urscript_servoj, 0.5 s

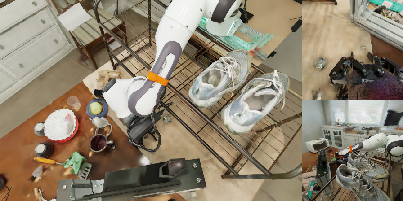R joints 10 76 -5 -56 51 124 63, 731 227 17, -3 60 -80, 100 4 -1, 60. Camera 833 361 790, -30 -35 -89, -75 66 -1
servoj([0.1809, 1.3261, -0.0795, -0.9838, 0.8896, 2.1668, 1.1076])
rq_move(83)

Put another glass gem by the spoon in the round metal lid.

servoj([0.1993, 1.3105, -0.1053, -0.9492, 0.7914, 2.0550, 1.0521])
rq_move(82)
